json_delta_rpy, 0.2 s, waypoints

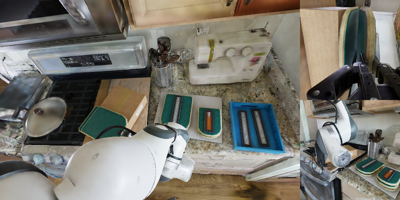R 388 49 178, 45 88 -17, 6 16 98, 15. Camera 142 -205 847, 53 16 -83, 7 -99 -15

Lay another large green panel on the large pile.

{"arm": {"position": {"x": -1.1, "y": 3.0, "z": 2.3}, "rotation": {"roll": 0.8, "pitch": 1.3, "yaw": 0.5}, "grip": 0.00}}
